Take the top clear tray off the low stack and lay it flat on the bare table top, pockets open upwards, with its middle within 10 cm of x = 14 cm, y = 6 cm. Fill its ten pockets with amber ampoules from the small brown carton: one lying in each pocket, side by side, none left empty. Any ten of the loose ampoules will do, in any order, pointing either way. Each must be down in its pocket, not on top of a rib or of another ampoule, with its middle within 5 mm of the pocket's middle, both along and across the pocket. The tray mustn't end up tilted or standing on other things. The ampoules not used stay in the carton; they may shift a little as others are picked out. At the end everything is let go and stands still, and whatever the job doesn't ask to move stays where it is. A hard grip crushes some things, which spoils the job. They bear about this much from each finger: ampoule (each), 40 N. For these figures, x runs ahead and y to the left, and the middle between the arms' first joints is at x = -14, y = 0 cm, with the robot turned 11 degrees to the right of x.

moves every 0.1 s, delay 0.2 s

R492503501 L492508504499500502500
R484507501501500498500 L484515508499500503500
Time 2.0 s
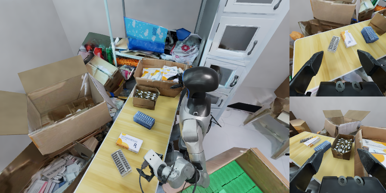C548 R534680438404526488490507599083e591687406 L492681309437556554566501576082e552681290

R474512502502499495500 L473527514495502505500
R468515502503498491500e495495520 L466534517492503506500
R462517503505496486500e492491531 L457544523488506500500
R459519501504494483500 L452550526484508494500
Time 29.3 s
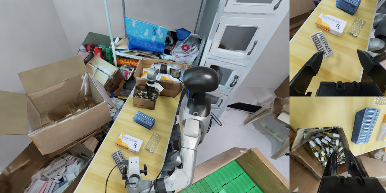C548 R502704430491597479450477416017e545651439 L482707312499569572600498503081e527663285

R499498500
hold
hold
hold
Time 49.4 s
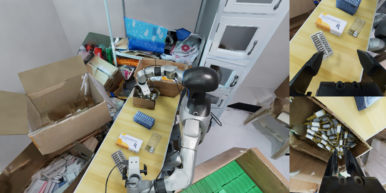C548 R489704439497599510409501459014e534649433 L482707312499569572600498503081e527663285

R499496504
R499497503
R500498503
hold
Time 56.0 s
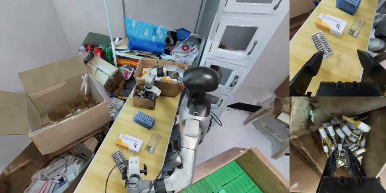C548 R500714442495599516458512410019e539651436 L482707312499569572600498503081e527663285

R502503499
R502503499
R501503499
R501502500
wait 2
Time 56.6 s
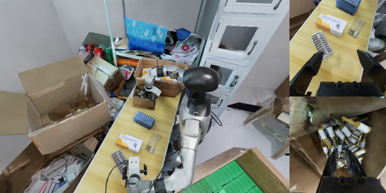C548 R500715441496599515458512410019e539651436 L482707312499569572600498503081e527663285

hold
R501500500500501500488
R501500500500501500488
R500500500500500500494
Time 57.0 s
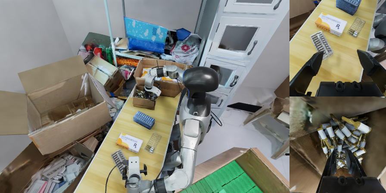C548 R500715441496599515457512410016e539651436 L482707312499569572600498503081e527663285

hold
hold
hold
hold
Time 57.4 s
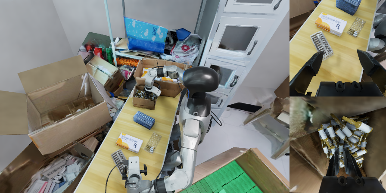C548 R500715442496599516457512411009e539651436 L482707312499569572600498503081e527663285

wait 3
R500493500
R500486500
R500473499
R500464497
R501465477497500500500
R504472457495500501500
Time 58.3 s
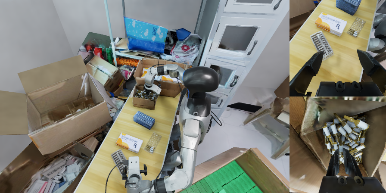C548 R500709443495599516456513411009e540648437 L482707312499569572600498503081e527663285

R505486436493501502500
R506496426492501503500
R506505422491501503500
R506511423492502503500
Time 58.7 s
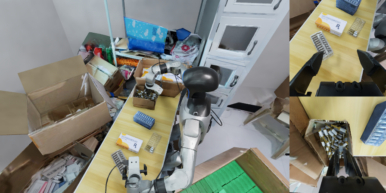C548 R501701428494599512456508411009e542645438 L482707312499569572600498503081e527663285

R505516425493502504500
R505518428494503504500
R504521431496503504500
R504522433496503504500
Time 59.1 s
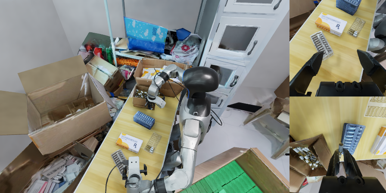C548 R503705400491600502456498410009e536650433 L482706312499569572600498503082e527663285

R504523436497503503500
R503523438498503503500
R502522443499503503500
R501521448499503502500e486512449
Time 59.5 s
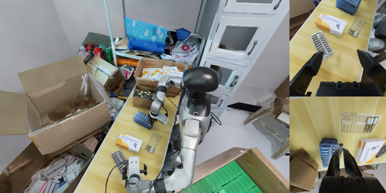C548 R505714375488599497456492411009e525661420 L482706312499569572600498503082e527663285

R501521457499503502500e492508456
R501521463
R502523474
R501524483
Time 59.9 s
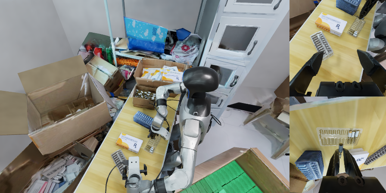C548 R506721356486599496455490411009e521666403 L482706312499569572600498503082e527663285

R502521492
R502516494
R503508495
R504503495
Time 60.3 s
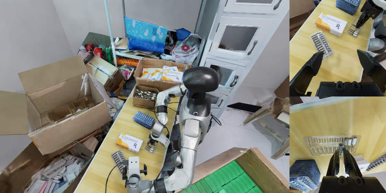C548 R505729352485599497452490413009e522670396 L482706312499569572600498503082e527663285

R505500494
R505499494
R505499494
R504499494
R503499495
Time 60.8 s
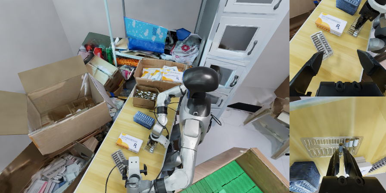C548 R505731352485599497452490413009e522671395 L482706312499569572600498503082e527663285

R502499497
R501499498
hold
hold
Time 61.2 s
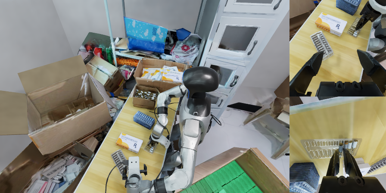C548 R506731351486599496453490412009e522671395 L482706312499569572600498503082e527663285

hold
hold
R500500500500500500509
R500500500500500500509
R500500500500500500506
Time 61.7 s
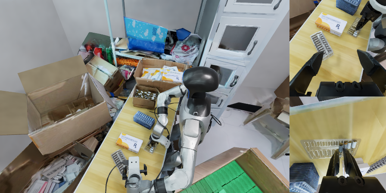C548 R506731351486599496453489412010e522671395 L482706312499569572600498503082e527663285

hold
hold
hold
R500494501
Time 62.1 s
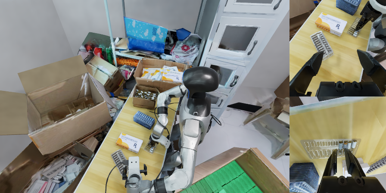C548 R506731351486599496453489412017e522671395 L482706312499569572600498503082e527663285

R500488501
R499477510
R497470520502500500500
R498470538505497500500
R498473551507495500500
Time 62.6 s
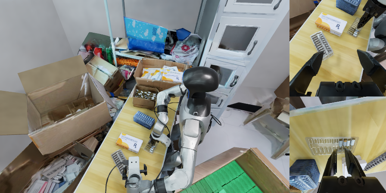C548 R506726353486599496454490412017e521668398 L482706312499569572600498503082e527663285

R499474563508492500500
R500473566508491500500e510459552
R501472566507491500500e518456550
R502474567507491499500
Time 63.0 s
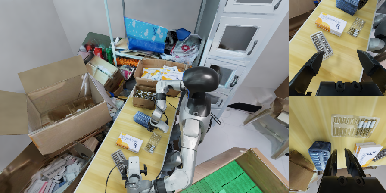C548 R504716373484599505457497410017e522659414 L482706312499569572600498503082e527663285

R503477568507492498500
R501477568506492498500
R500479570505493498500
R499481573504494498500
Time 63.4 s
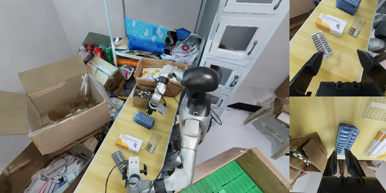C548 R502706399481597513464506407017e532645430 L482706312499569572600498503082e527663285

R498489573504495498500
R497495574503497498500
R497501567503499499500e512505506
R499505562e507508504
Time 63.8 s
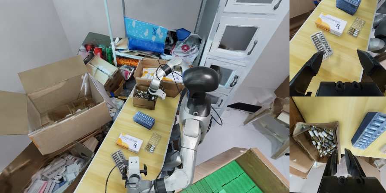C548 R502700424481597516471510405017e544638438 L482706312499569572600498503082e527663285

R498504546
R495500538
R498500523
R500500512
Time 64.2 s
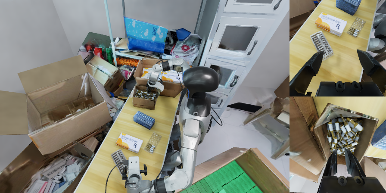C548 R501703442482597518472512405017e546639439 L482706312499569572600498503082e527663285

R500498506
R500498504
R500498504
R500498504
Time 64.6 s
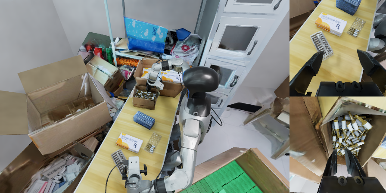C548 R501703445483597518472513405017e546640439 L482706312499569572600498503082e527663285

R500498503
R500498502
R500499502
hold
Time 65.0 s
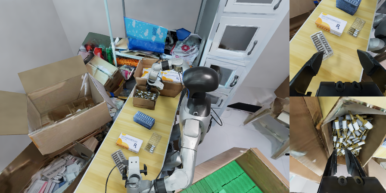C548 R501703446483597518471513405017e546640439 L482706312499569572600498503082e527663285

hold
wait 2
R499508500
R500517500
R500523501
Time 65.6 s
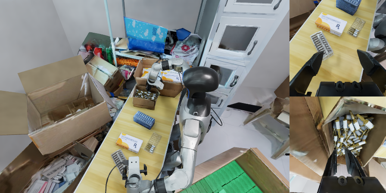C548 R501703446482597518471513405017e546640439 L482706312499569572600498503082e527663285

R500524500
R500521500
R501518501
R501514501
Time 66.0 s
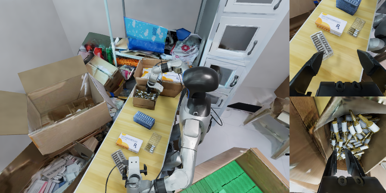C548 R501710446482597518470512405017e545643439 L482706312499569572600498503082e527663285

R501512500
R501508500
R502505500
R502504500
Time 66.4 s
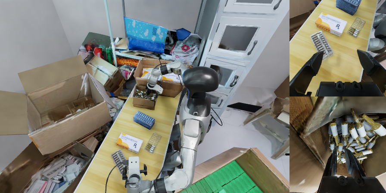C548 R501714446481597518470512405017e544645439 L482706312499569572600498503082e527663285

R503504499
R503504500
R503503500
R502502500
R501502499
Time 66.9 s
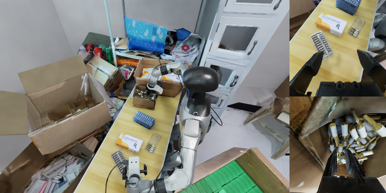C548 R501714446482597518470512405017e544645439 L482706312499569572600498503082e527663285

hold
hold
hold
hold
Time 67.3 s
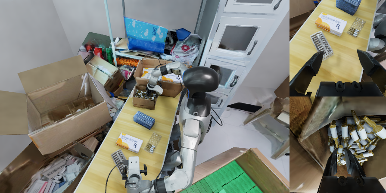C548 R501715446482597518471512405017e544646439 L482706312499569572600498503082e527663285

R500500500500500500490
R500500500500500500490
R500500500500500500495
hold
hold
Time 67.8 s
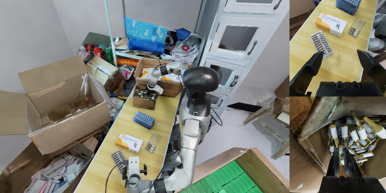C548 R501715446482597518471512405009e544646439 L482706312499569572600498503082e527663285

hold
R500493500
R500486500
R500472499
R499462497
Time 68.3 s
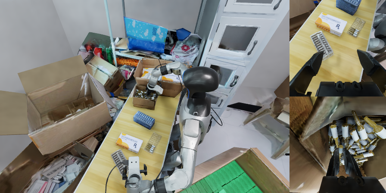C548 R501714447483597519471513405009e544645439 L482706312499569572600498503082e527663285

R501463475
R504471454497501500500
R506485432495501501500
R505494424495502502500
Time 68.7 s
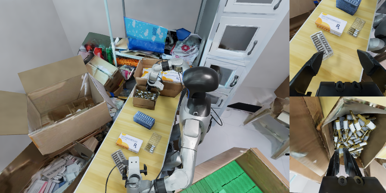C548 R502703444483596521470515406009e546640439 L482706312499569572600498503082e527663285

R507504421495503502500
R507510421495504502500e476524492
R508515424494505502500e469532486
R506516426494506503500
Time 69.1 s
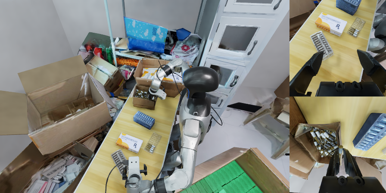C548 R503703419482597518470512405009e543642437 L482706312499569572600498503082e527663285

R503516430494507505500
R504519432494508504500
R505521435494508504500
R504522436494509504500e474526445
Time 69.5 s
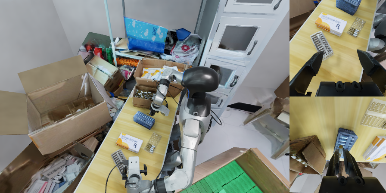C548 R506710391481598510465503406009e530654428 L482706312499569572600498503082e527663285

R503521442494509504500e481519446
R502520447495509504500
R501520456495507503500
R501520461496506503500
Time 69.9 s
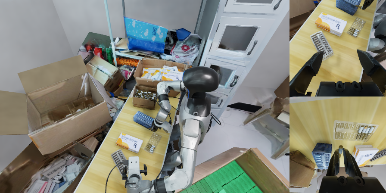C548 R509718367479598504458495409009e522665410 L482706312499569572600498503082e527663285

R500522474498504502500e502508472
R499523482e503506479
R500521493
R501516496
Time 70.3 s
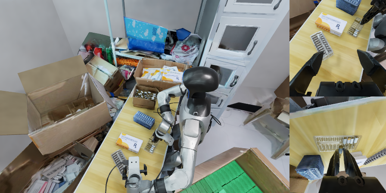C548 R509725354476597502453490412009e522670397 L482706312499569572600498503082e527663285

R503509497
R504503496
R504500496
R504500496
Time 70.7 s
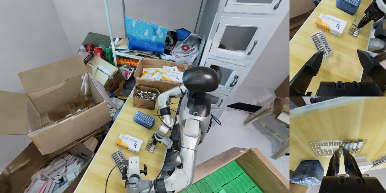C548 R508731354476597503452491413009e523672394 L482706312499569572600498503082e527663285

R504500496
R504500496
R503500497
R503500497
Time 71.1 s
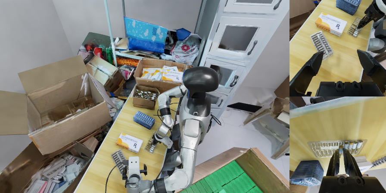C548 R508731354476597503452491413009e523672394 L482706312499569572600498503082e527663285

R502500498
hold
hold
hold
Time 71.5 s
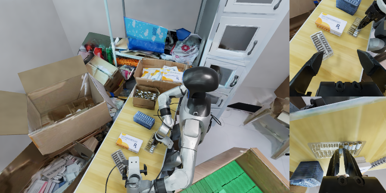C548 R509731353476597502453490412009e523672394 L482706312499569572600498503082e527663285

R500500500500500500506
R500500500500500500506
hold
hold
hold
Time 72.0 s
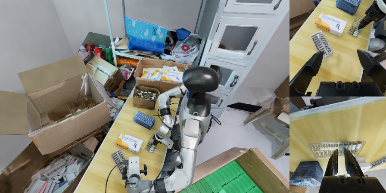C548 R509731353476597502453490412014e523672394 L482706312499569572600498503082e527663285

hold
R500494500
R500489501
R498478507499501500500
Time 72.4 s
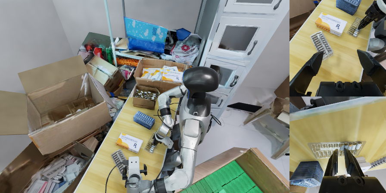C548 R509731353476597502453490412014e523671395 L482706312499569572600498503082e527663285

R495470513498503500500
R493466528495507499500
R492466537492510497500e497475546
R491464548489514496500e506472560
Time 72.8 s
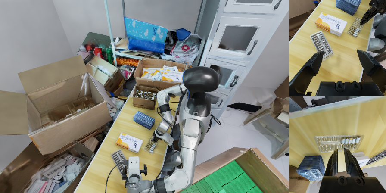C548 R509724356477597501452490413014e521668400 L482706312499569572600498503082e527663285

R491463552488515496500
R491462554487516496500
R491462553486514496500
R490462551486514496500
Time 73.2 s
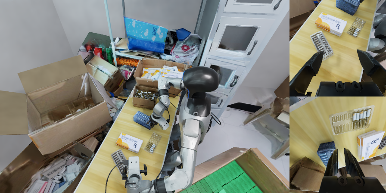C548 R505712376481598496434484426014e525659420 L482706312499569572600498503082e527663285

R488461552486514496500
R485464555486515496500
R484467559485516497500
R484480560486516497500
